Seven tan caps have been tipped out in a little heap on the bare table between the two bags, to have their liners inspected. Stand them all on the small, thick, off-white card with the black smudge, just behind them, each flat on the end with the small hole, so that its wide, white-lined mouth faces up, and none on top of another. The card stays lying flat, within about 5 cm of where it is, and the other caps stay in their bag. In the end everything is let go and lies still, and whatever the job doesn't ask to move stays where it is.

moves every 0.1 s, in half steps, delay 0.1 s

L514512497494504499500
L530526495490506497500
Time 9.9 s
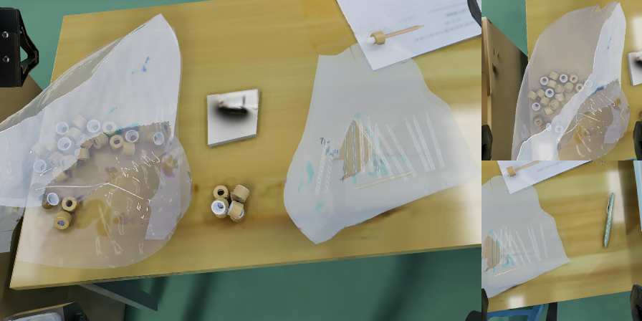C568 R574609315502590544600499497098 L430607320502588548600501495098

L553548489479512494489
L569566484471514492489
L583580481463516493485
L592592476457516494490
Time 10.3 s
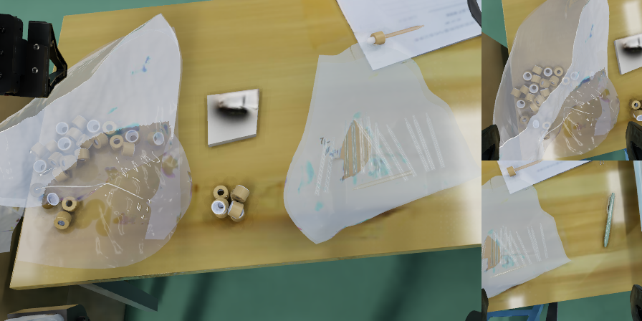C568 R574609315502590544600499497098 L438613319508591540599498486086

L602602471450516498484
L606606469448516502489
L610608469447516509483
L608610467447516513488
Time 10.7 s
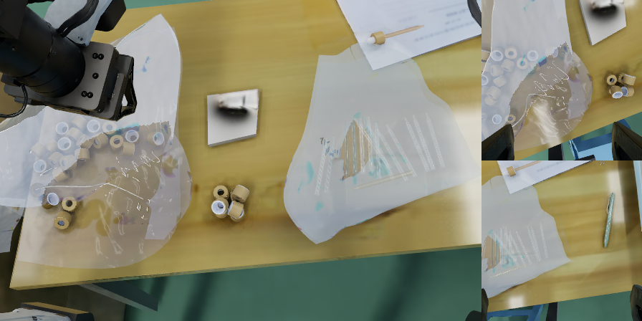C568 R574609315502590544600499497098 L457629316512598516596492473065

L606608467451516518483
L602606467454514522489
L594596468460514525486
L588586472464512527491
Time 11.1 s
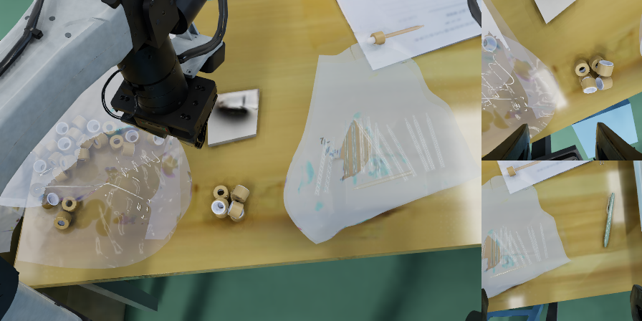C568 R574609315502590544600499497098 L476647312504599489592492462044

L577570479472512526489
L565562480476510526493
L538552477480506524494
L518542476484504519500
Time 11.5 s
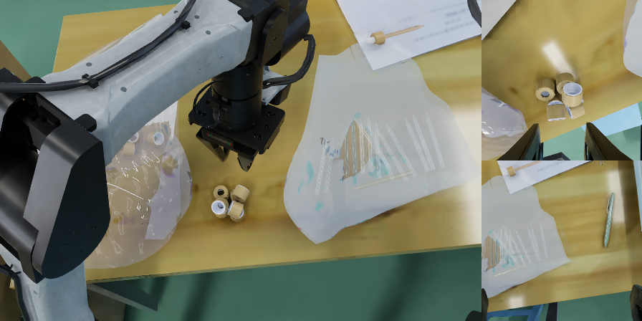C568 R574609315502590544600499497098 L491661310492597476589496454031

L498524478489500515500
L493512485493498511500
L489506487495498508500
L489504485493500509500
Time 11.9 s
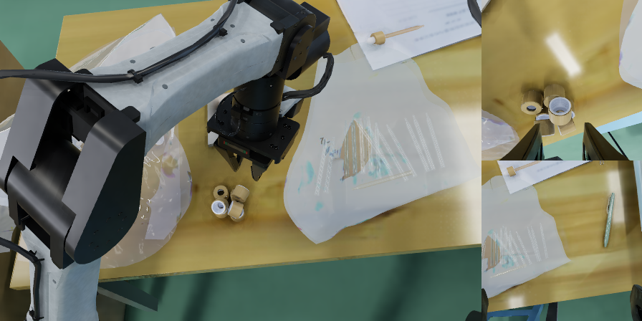C568 R574609315502590544600499497098 L494666309488596474588498453029

L487504483493500511500
L487502483491500511500
L487502483491500511500
L487502483491500511500
L487502483491500511500
L487502483491500511500
L487502483493500509500
L487500483493500509500
L487500483493500509500
L486500481491500509500
L486500481491500509500
L486500481491500509500
L486500481493500509500
L486500481491500509500
L487500483493500509500
L487500483493500509500
L487500483493500509500
L487500483493500509500
L487500483493500509500
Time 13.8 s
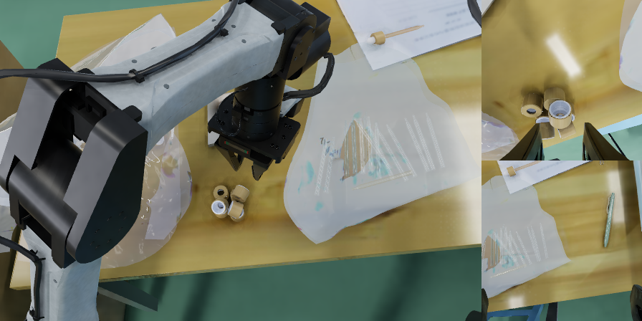C568 R574609315502590544600499497098 L494666309488596474588498453029

L487500483493500509500
L489502487495500506500
L493502491494500504500
L496504494
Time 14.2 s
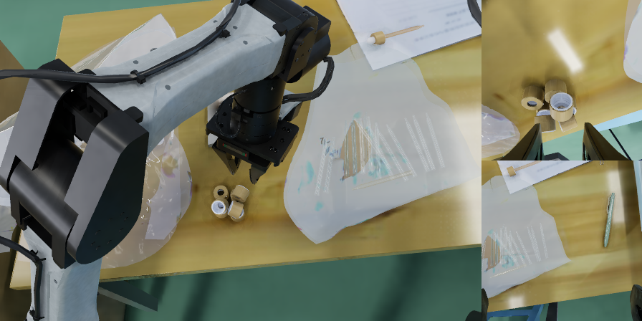C568 R574609315502590544600499497098 L493666308486595472588500453029

L496504496
hold
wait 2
L496504494500498500500
L493506491504498500500
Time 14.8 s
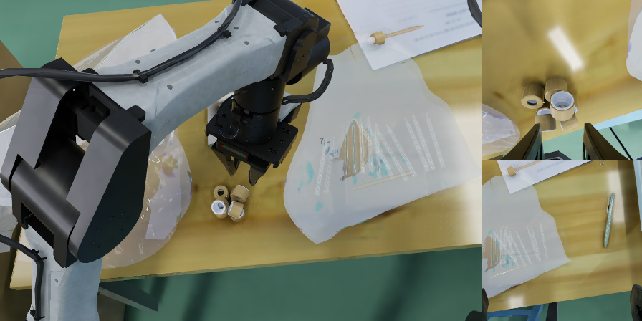C568 R574609315502590544600499497098 L492666307485594471588500453029

L493508489506498498506
L498502494511500493506
L504502502513500491500
L506504505511500491500
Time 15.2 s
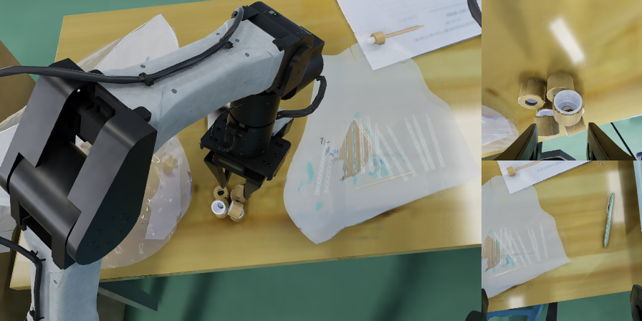C568 R574609315502590544600499497098 L489670304482593468588501453035

L509508507509500493500
L509510507509500493500
L509510507509500493500
L509506509509500493500
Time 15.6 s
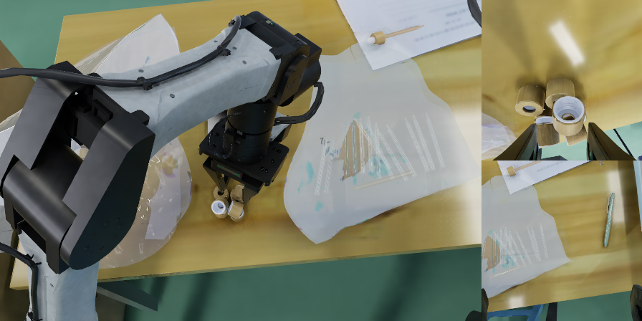C568 R574609315502590544600499497098 L489672303482594469588501453035

L509504511509500493500
L511506511509500493500
L509506511509500493500
L509504511509500493500
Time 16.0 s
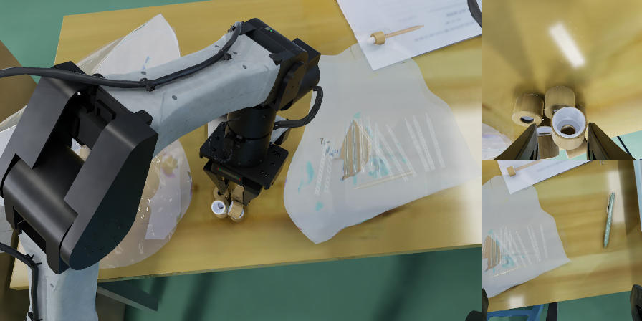C568 R574609315502590544600499497098 L489674303483594470588501453035

L509504511509500493500
L509504509509500493500
L509500509507500493500
L509496509507500493500
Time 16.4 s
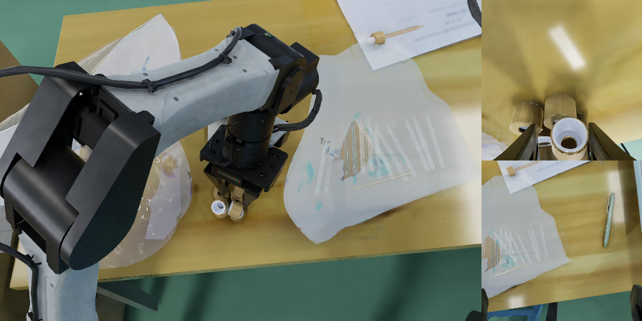C568 R574609315502590544600499497098 L489676303483594471588501453035

L509494509507500493500
L509494509507500493500
L509494509507500493500
L509494509507500493500
L509494509507500493500
L509494509507500493500
L509494509506500496500
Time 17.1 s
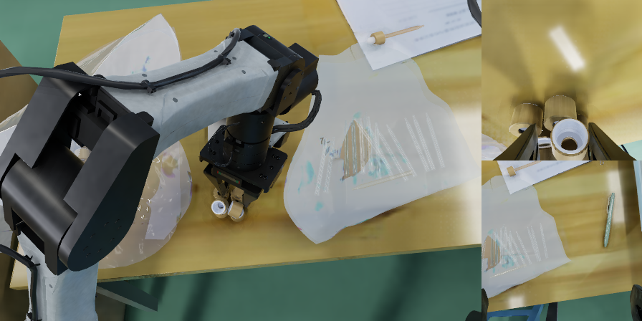C568 R574609315502590544600499497098 L489676303484595472588501453035

L507494507504500496500
L504494504
L504494504
L504494504
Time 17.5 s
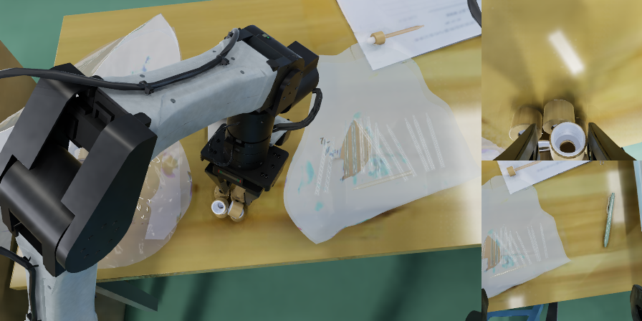C568 R574609315502590544600499497098 L490676304485595473588500453035

L504494502
L504494502
L502494502
L502494502
L502494502
L504494502
L504494502
L502494502
L502494502
L502494502
L502494502
L502494502
L502494502
L502494502
L502494502
L500496502
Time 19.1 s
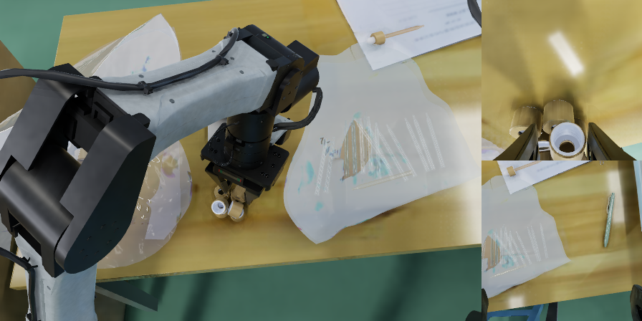C568 R574609315502590544600499497098 L490676304486595474588500453035

L500496502
L500496502502500500479
L500496502502500500479
L500496500502500500488
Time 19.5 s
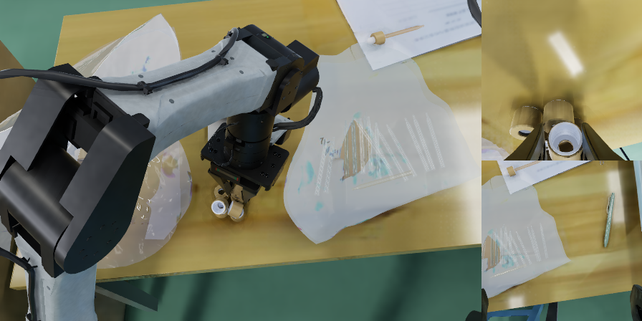C568 R574609315502590544600499497098 L490676304486596474588500453023

L500498500500500500494
L500498500500500500494
L500500498500500500494
L500500500500500500504
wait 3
L500488500
L502476502
L502458504
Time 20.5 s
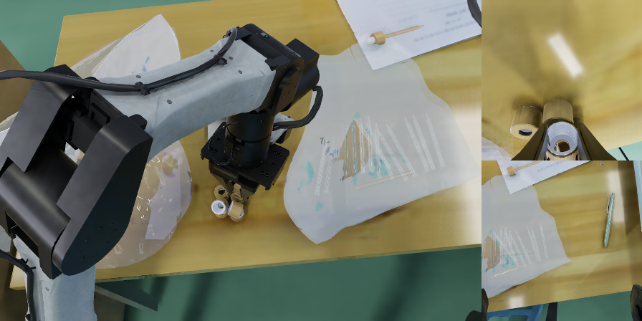C568 R574609315502590544600499497098 L490675305486596475588500453020

L502442506
L501444510504500498500
L497452510508500495500
L493472517513500491500
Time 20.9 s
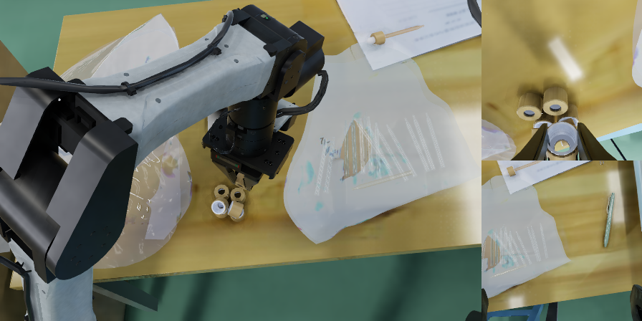C568 R574609315502590544600499497098 L492669306489597477588499453020

L494486525521502486500
L495498537530502479500
L496506549538502475500
L501506562548502470500
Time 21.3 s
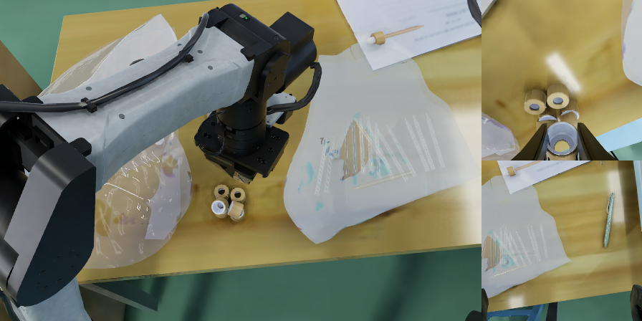C568 R574609315502590544600499497098 L491665308496599487588497453020

L508506574555502467500
L513504583563502465500
L518502591567502462500
L518498597571500462500
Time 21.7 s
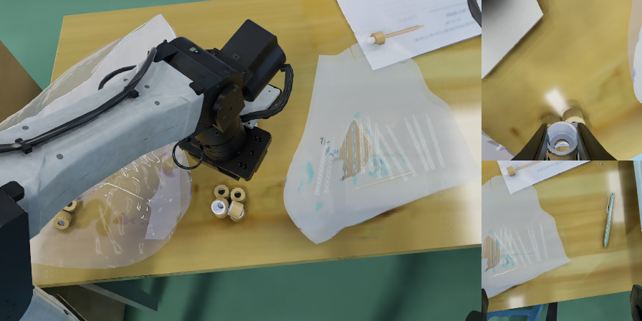C568 R574609315502590544600499497098 L489667313511599509587495452020

L523492604575500462500
L523484606577498461500
L525478608579498461500
L523470608581496463500
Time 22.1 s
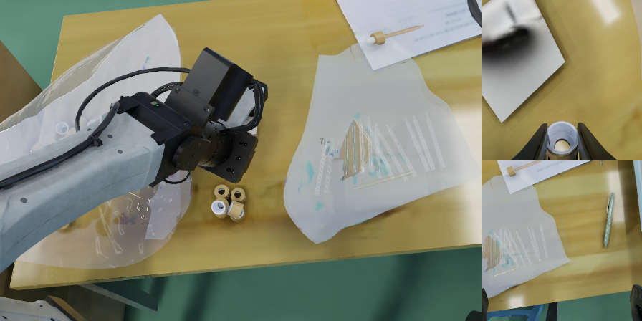C568 R574609315502590544600499497098 L489671321525590536587495451020

L523462606581494463500
L523454602579494465500
L520450599576494468500
L520458591568494470500
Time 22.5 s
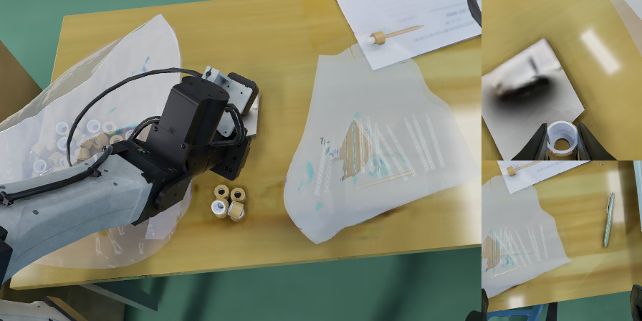C568 R574609315502590544600499497098 L490672330536571561587497451020

L515462583562492475500
L514466573552494478500
L513468563545494482500
L508472551535496485500
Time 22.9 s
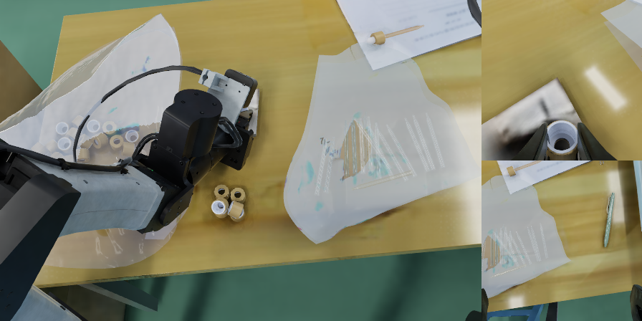C568 R574609315502590544600499497098 L492673338540554574588499453020

L505478540527496490500
L503480530519496492500
L500482522516498495500
L500484520514498497500
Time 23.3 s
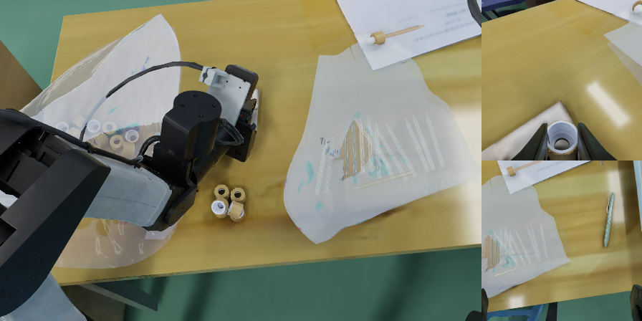C568 R574609315502590544600499497098 L493672342541546579589500454020

L498488518512498497500
L497490516510498497500
L497492516510498497500
L497494514508498497500
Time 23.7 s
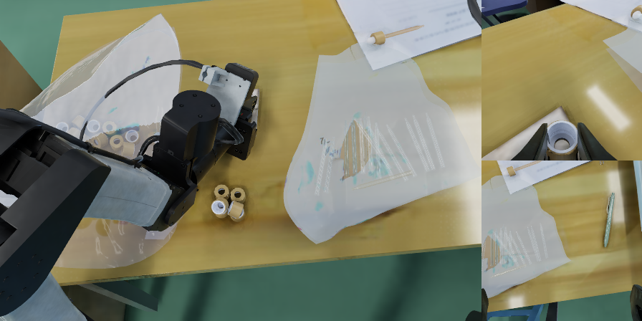C568 R574609315502590544600499497098 L493671342542544579589500454020

L497494514508498497500
L497494514508498499500
L495494514508498499500
L497494514508498499500
L497494514508498497500
L497494514508498497500
L497494514508498497500
L497494514508498497500
L497494514508498497500
L497494512508498499500
L499492510506498499500
L501490508
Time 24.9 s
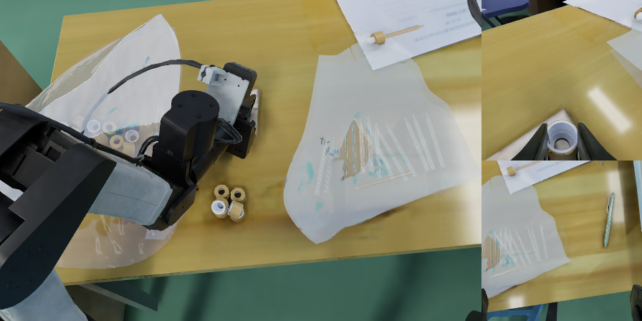C568 R574609315502590544600499497098 L493672343541543580589500454020

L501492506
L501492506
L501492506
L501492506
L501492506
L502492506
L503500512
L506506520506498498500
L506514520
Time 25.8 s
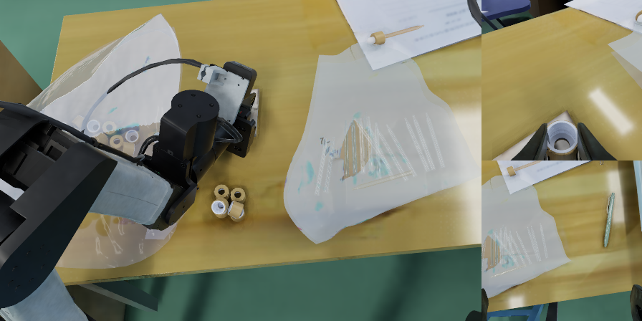C568 R574609315502590544600499497098 L493671344541542581589501455020

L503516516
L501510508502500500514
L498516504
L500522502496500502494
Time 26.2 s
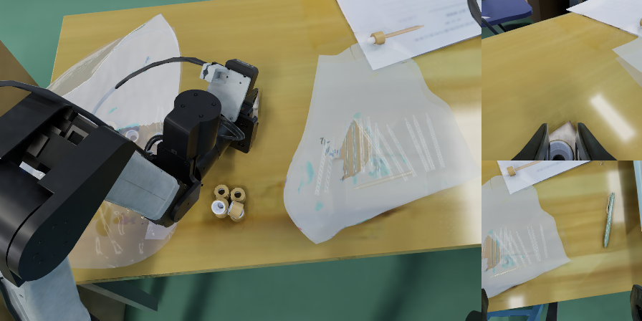C568 R574609315502590544600499497098 L494673346541539582589501455024

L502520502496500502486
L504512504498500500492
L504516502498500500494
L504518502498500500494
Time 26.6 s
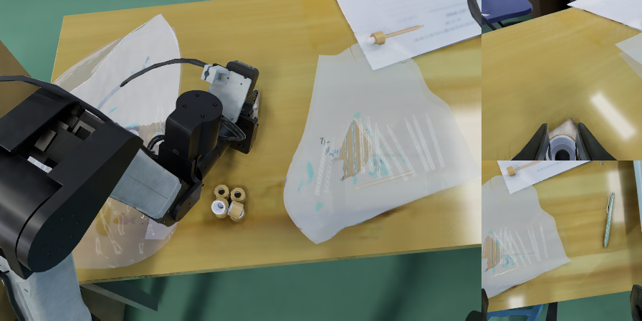C568 R574609315502590544600499497098 L494675347541540582589501455020

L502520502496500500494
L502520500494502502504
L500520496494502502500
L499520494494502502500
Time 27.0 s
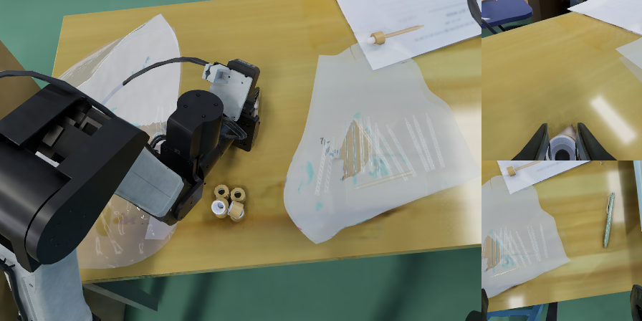C568 R574609315502590544600499497098 L494675348541538583590501455020

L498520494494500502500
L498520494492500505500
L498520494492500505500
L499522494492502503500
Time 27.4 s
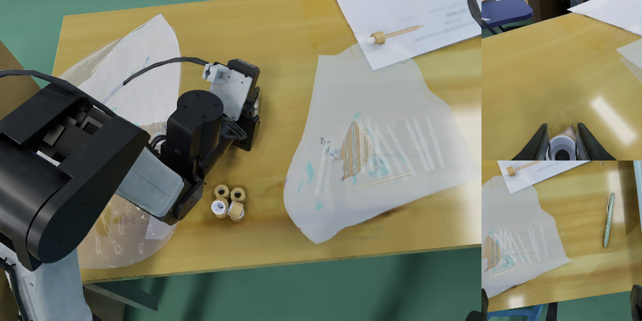C568 R574609315502590544600499497098 L494675348541538583590501455020

L499520494492502503500
L499520494492502503500
L498520494492500505500
L498520494492500505500
L498520494492500505500
L499520494492502503500
L499520494492502503500
L499520494492502503500
L498520494492500505500
L498520494492500505500
L498520494492500505500
L498520494492500503500
L499520494492502503500
L499520494492502503500
L498520494492500505500
L498520494492500505500
L498520494492500505500
L498520494492500503500
L499520492492502503500
L499520492492502503500
L497520492492500503500
L498520494492500505500
L498520494492500505500
L497520492492500505500
L497520492492502503500
L499520492492502503500
L497520492492502503500
L497520492492500505500
L498520494494500504500
L497520492492500505500
L497520492492500503500
L497520492492502503500
L499520492492502503500
L497520492492500505500
L497520492492500505500
L497520492492500505500
L499520492492500503500
L499520492492502503500
L499520492492502503500
L499520492492500503500
L497520492492500505500
L497520492492500505500
L497520492492500503500
L499520492492502503500
L499520492492502503500
L497520492492500505500
L497520492492500505500
L497520492492500505500
L499520492492502503500
L499520492492502503500
L497520492492500503500
L497520492492500505500
L497520492492500505500
L497520492492500505500
L499520492492502503500
L499520492492502503500
L499520492492502503500
L497520492492500505500
L497520492492500505500
L497520492494500504500
L497520492494500504500
L497520492492500505500
L499520492492502503500
L499520492492502503500
L497520492492500505500
L497520492494500504500
L497520492494500504500
L497520492492500505500
L499520492492500503500
L499520492492502503500
L499520492492502503500
L497520492492500505500
L497520492494500504500
L497520492492500505500
L497520492492500505500
L499520492492500503500
L499520492492502503500
L499520492492502503500
L497520492492500505500
L497520492494500504500
L497520492494500504500
L497520492492500505500
L499520492492500503500
L499520492492502503500
L497520492492502503500
L499520492492500505500
L497520492492500505500
L497520492492500505500
L499520492492500505500
L497520492492500505500
L497520492492500505500
L499520492492500505500
L499520492492500505500
L499520492492500503500
L499520492492500503500
L499520492492502505500
L497520492492502505500
L499520492492500505500
L497520492492500505500
L497520492494500504500
L499520492492500505500
L499520492492500505500
L497520492492500503500
L497520492492500503500
L499520492492500503500
L499520492492500505500
L499520492494502504500
L499520492492502505500
L499520492492500503514
L497520492492500505509
L497518492494500502505
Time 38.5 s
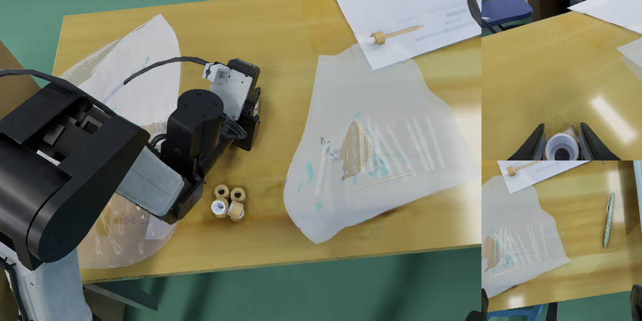C568 R574609315502590544600499497098 L494676348541539582589501455027

L500508496
L502504496
hold
hold
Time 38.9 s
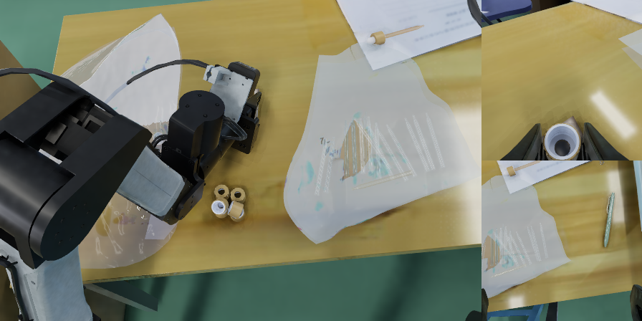C568 R574609315502590544600499497098 L494677348540541582589501455029

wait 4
R484510497498494500500 L499492492
R465520493496486500500 L495482486
R439536487492476499491 L490468477
R420542485490468499491 L488452471
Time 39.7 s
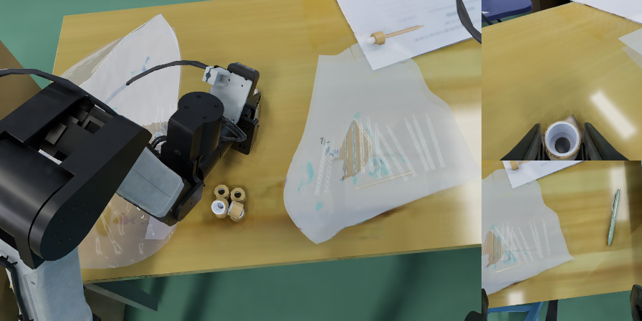C568 R571612314500591541600500501097 L493677347540541582589501455029

R404550480490460497486 L482438471498500502500
R396556479490456495491 L474436472499498506500
R382566478487452493486 L459446469491496513500
R374570479487450493490 L447460466486496519500
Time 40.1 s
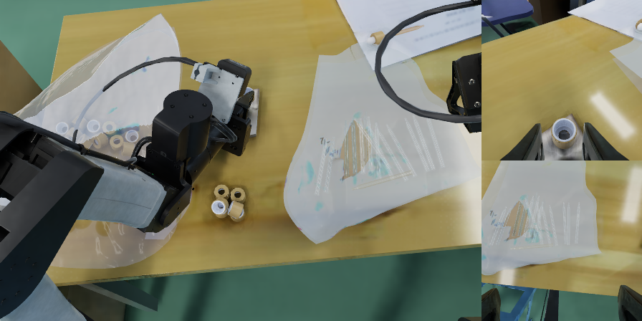C568 R554621310492595531597500526079 L491667343541540582589501455029

R368576479487448491485 L427464464478494526500
R366584479485446491490 L414466457472492530500
R362590484485446487485 L407464450467494533500
R360590484485446487490 L407456448465496533500
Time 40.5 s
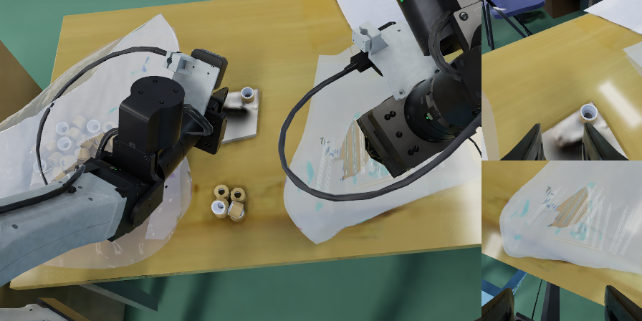C568 R532634304488598519582499557061 L480658339533549581591506459029

R362586484487446487485 L401454442461496531500
R366584483489446487490 L398458434456498528500
R376576484491448487487 L397464424452500524500
R379566488495450488492 L401464420452502520500
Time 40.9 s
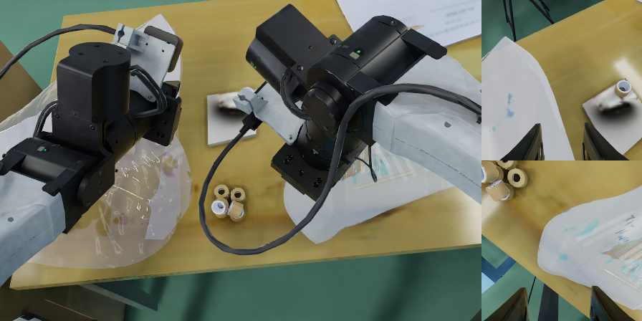C568 R510649300493600505561500580042 L464647335521562576593512464029

R391552495497454492490 L407464416451504514500
R403550494499458492494 L413464415455506508500
R431544496499468492495 L423464416458508502500
R450542496499474494500 L433464419462510497500
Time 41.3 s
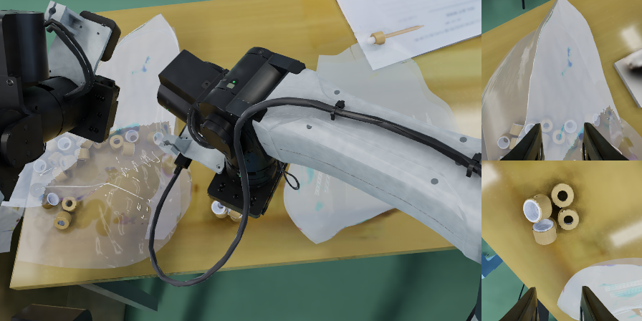C568 R494659298498600500540500591031 L446639328512577563594512467029

R472530498500484496500 L448466426467512495500
R486520501500490498500 L458472433469512493500
R492510503 L473480440475512490500
R494506501 L482480449481512490500
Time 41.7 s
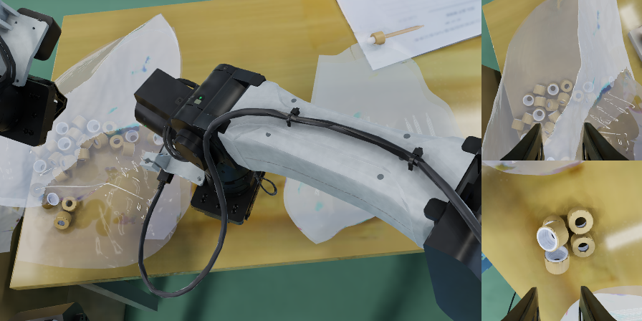C568 R489664297500600500534500594029 L435634322512584553595507468029

R498506498 L499484460487512491500
R500506498 L510486471494510495500
R500506498 L516488479498510494500
R500506498 L515486483500508496500
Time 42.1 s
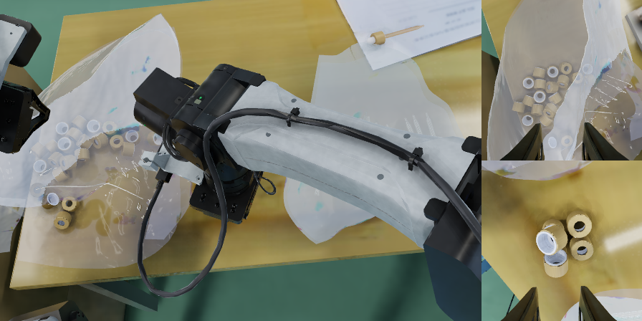C568 R489664298499600501533500594029 L431633317515588546594502466029

R500506498 L513486487500506496500
R500506498 L511486487
R500506498 L511484489
R500504498 L511484489
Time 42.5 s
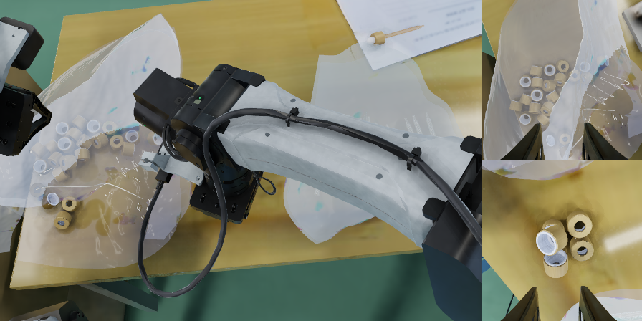C568 R489665298499600500533500594029 L431633317516588545593501465029

L511484491
L509484491
L509484491
L509484491
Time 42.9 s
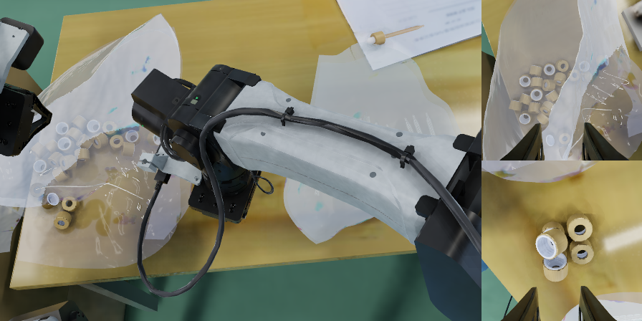C568 R488665298500600500532500595029 L431633316516588545593501465029

L509484491
L509484491
L509486491
L507490493
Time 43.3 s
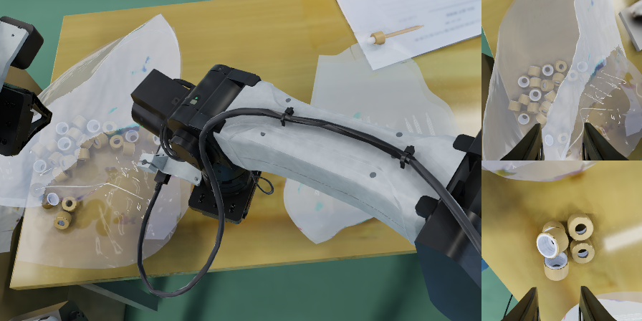C568 R489665298500600500532500595029 L432632316517588545593500464029

L503494494
L502494496
L502492498
L502492498
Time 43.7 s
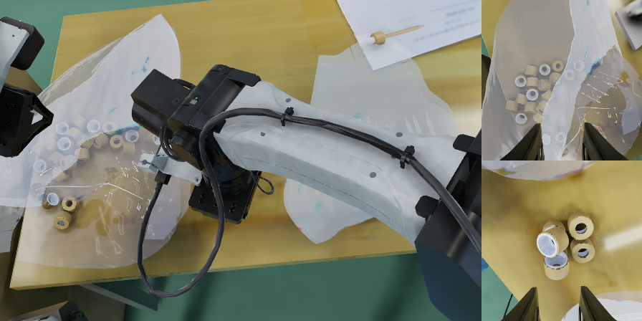C568 R489665298500600500532500595029 L432632316518588544593499463029

L502492498
L502494498
L502494498
L502494498
L502494498
R498508498500502498500 L502494498
R498516496498504494500 L502494498
R500530496497504492500 L502496498
R504536496497504492500
R508534497498504494500
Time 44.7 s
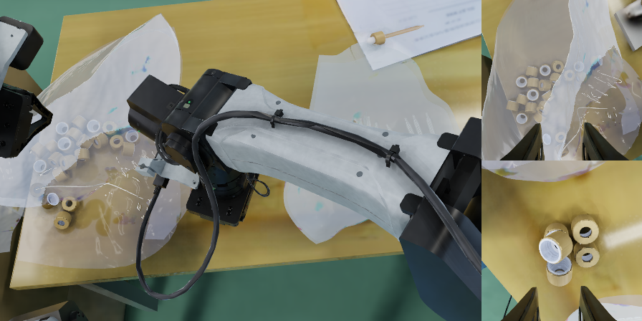C568 R488667297503600499531500595029 L432631315518587545593500463029

R508526497
R508528497
R508530497
R506532498500504500500
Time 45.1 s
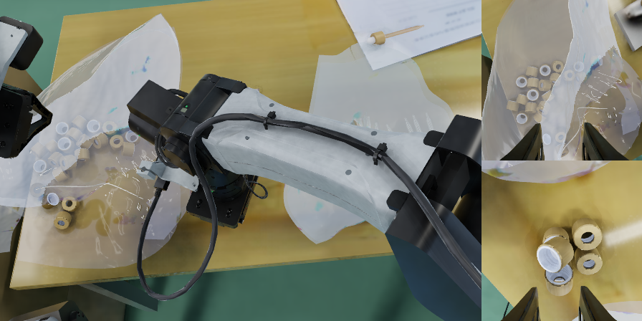C568 R488669297503600499532500595029 L432631315518587545593500463029

R506532498
R504526500
R500520502502504502500
R504522500
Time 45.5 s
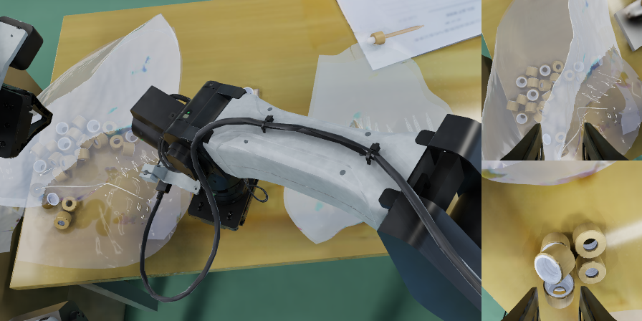C568 R488672297503600499532500595029 L432631315518587545593500463029

R506524498
R508520495
R506516498
R508514495
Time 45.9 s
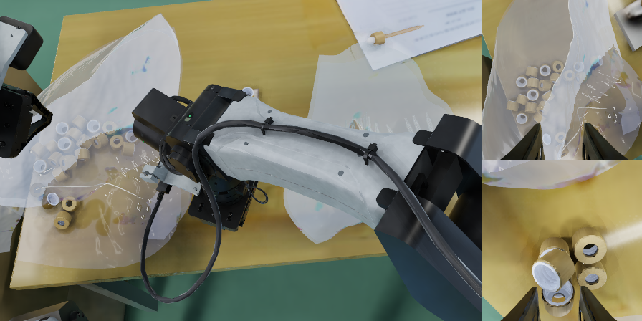C568 R488673297502600500532499595029 L432631315518587545593500463029

R510514495
R510514495
R510514495
R510514495
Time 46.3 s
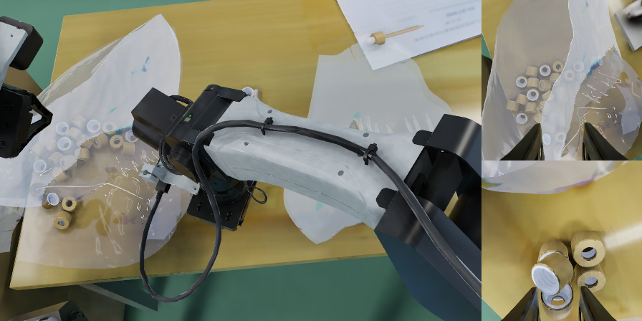C568 R487673298501600501532499595029 L432631315518587545593500463029

R510514495
R510514495
R510512495
R506508498
R502504500
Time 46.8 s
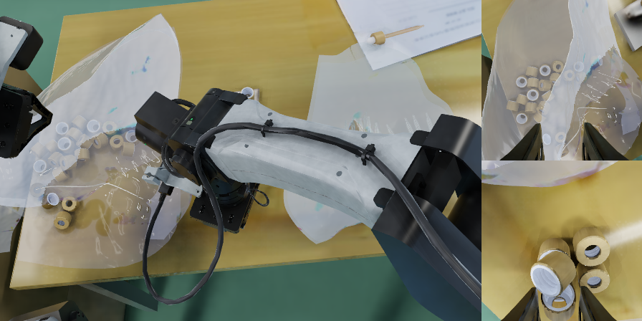C568 R488675297503600500533499594029 L432631315518587545593500463029

hold
hold
R500502500498500500484
R500502500498500500484
